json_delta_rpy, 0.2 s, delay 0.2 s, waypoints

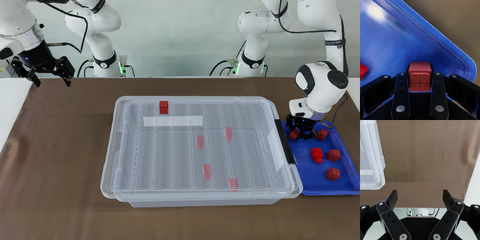R 534 -402 354, -8 -1 -100, 2 -100 1, 88. L 509 491 18, -1 0 -100, -80 -61 0, 32. Camera 1062 -44 886, -59 4 -80, 2 100 3

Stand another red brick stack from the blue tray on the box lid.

{"left": {"position": {"x": 1.4, "y": -10.2, "z": 66.3}, "rotation": {"roll": 0.2, "pitch": 0.0, "yaw": 0.4}, "grip": 0.00}}
